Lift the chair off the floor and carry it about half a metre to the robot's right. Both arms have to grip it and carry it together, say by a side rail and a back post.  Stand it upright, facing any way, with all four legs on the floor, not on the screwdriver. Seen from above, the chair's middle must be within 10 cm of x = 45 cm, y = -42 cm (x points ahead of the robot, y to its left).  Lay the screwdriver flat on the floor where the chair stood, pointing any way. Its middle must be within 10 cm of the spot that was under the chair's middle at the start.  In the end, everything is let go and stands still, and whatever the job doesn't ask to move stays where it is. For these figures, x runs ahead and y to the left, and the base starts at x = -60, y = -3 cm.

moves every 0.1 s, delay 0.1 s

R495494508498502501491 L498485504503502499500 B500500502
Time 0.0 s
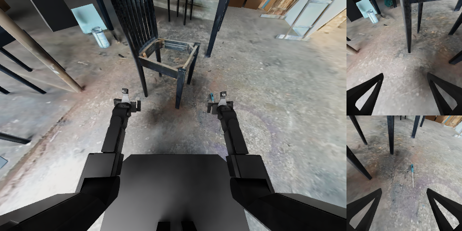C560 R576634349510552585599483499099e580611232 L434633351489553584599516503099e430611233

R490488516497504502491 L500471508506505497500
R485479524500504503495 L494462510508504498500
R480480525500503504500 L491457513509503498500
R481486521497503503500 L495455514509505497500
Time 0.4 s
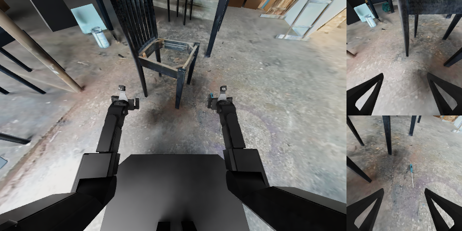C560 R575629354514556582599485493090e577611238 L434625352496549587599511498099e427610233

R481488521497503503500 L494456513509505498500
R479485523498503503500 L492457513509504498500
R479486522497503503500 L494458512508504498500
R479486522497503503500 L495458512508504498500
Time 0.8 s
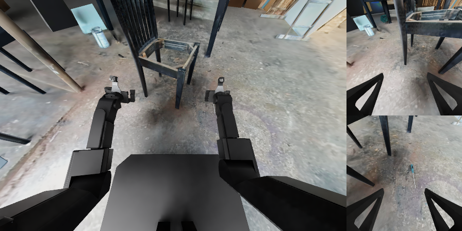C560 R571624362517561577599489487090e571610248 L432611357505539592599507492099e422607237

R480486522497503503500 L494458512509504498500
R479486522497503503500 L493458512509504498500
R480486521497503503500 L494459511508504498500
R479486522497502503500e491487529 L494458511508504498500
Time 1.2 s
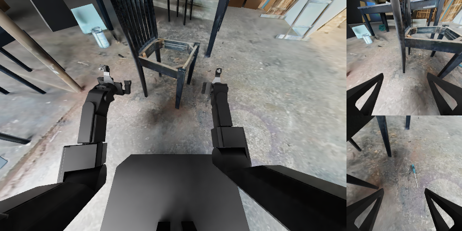C560 R566618369519566573598492481090e566606259 L431597361512530595599504486099e418605241

R480486522497503502500e493485530 L494457511509505497500
R480486522497502502500 L494459511508504498500
R479487521497502503500 L492461512507503498500
R478487521496503503500 L494460511508504497500
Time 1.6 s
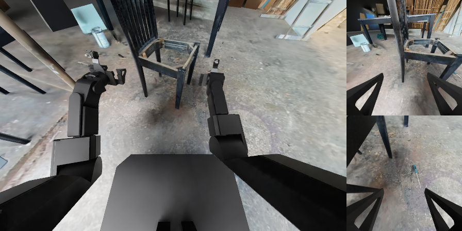C560 R561612377521570568597494476090e563601271 L430581365520518596598502479099e414601246

R479487521496503503500 L492463511508504498500
R480486522497503502500e494478530 L492465511507504498500
R482487521496503502500e496476529 L492464512507504497500
R482488520496501501500 L493464512507504497500
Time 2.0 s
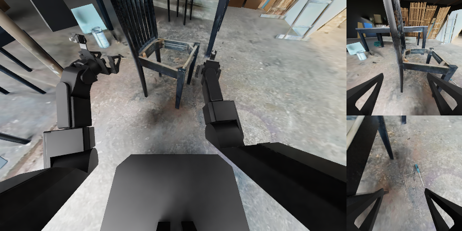C560 R555607385522574563595497470090e559593281 L428567368528507596596501472099e411597252

R485487520496503502500 L492464511506503498500
R478488520496503503500 L492464511507504497500
R480488519497503503500 L493465510507504497500
R487494511497502502500e498479517 L492480508503501499500
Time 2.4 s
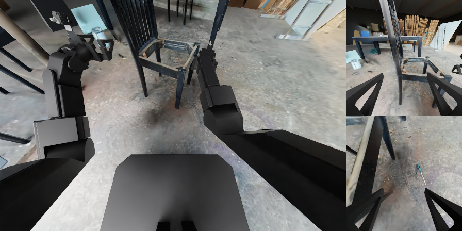C560 R550601392523578559594499465090e556583291 L427553372534496594594500466099e408592259

R491498508497502501500e501482514 L495483506503501499500
R494497509497500498500 L497483506503502498500
R497494510498501500500 L496481506503502498500
R495492509499501500500 L496483505503502499500
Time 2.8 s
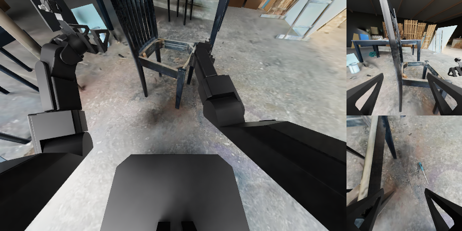C560 R547599396523581555593499463090e554576297 L426546374536491593593499463099e407589263

R494497506499501501500 L497488504
R491499505 L497490504502501499500
R489498504499500502500e499487508 L499489503
R489497505499501502500e500485509 L498491503501501500500
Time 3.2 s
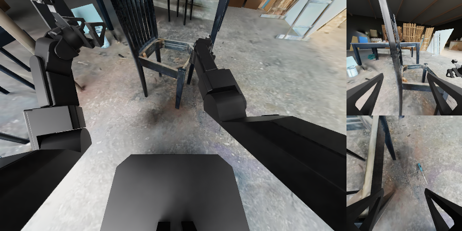C560 R547598398523582553592500461090e554572300 L425542375538488592592499462099e406587265

R496493507 L499489503502501500500
R497495505499500500500 L498491503
R497499502 L500494502
R498500501 L501497501
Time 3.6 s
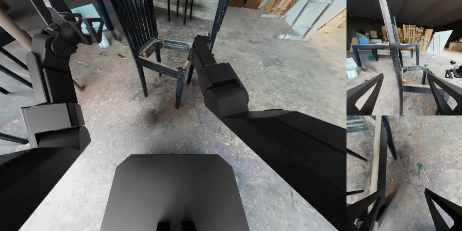C560 R545596400523582552592500460090e554568302 L424539376538486591592499461099e406586266

R498500501 L501498501
R498500501 L501498501
R498499501 L501498501
R498498501
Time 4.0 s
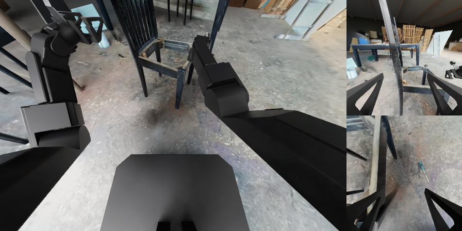C560 R545596400523582552592500460090e554567303 L424539376538486591592500461099e406586267

R498499500
R498500500
hold
R498500500
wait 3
B505499500
B510499501
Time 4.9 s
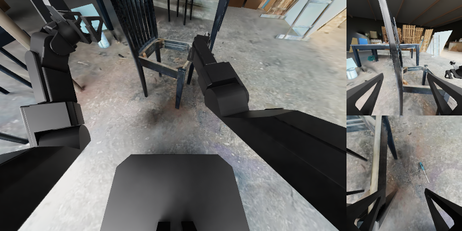C560 R545596400523582552592500460090e554567303 L424539376539486591592500461099e406586267

B515498502
B519497501
B520497502
B520496502
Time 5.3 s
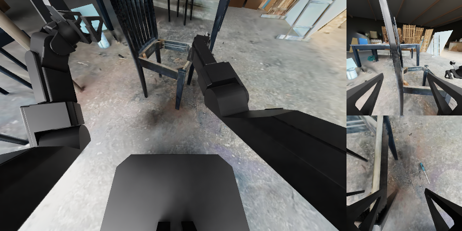C560 R545596400523582552592500460090e554567303 L424539376539486591592500461099e406586267

B520496502
B520496502
B520496502
B521496502
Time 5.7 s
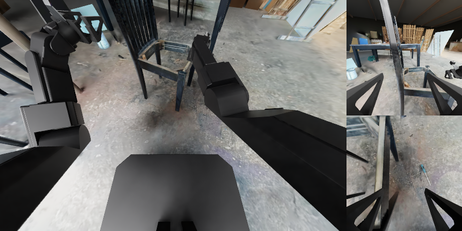C560 R545596400523582552592500460090e554567303 L424539376539486591592500461099e406586267

B521497502
B521497502
B521497502
B520496502
